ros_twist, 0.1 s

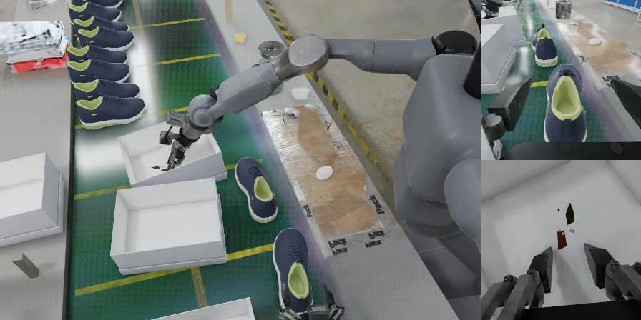R 786 -87 -1, 47 12 -87, 24 -97 -1, 39. L 282 324 152, 22 -93 -28, -97 -23 0, 88. Camera 367 700 1039, 13 -63 -76, -98 -20 0

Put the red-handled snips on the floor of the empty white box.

right_twist: {linear: {x: -0.015, y: -0.005, z: 0.107}, angular: {x: 0.00, y: 0.00, z: 0.00}}
right_gripper: {position: 0.040}
left_twist: {linear: {x: 0.000, y: 0.000, z: 0.000}, angular: {x: 0.00, y: 0.00, z: 0.00}}
left_gripper: {position: 0.088}
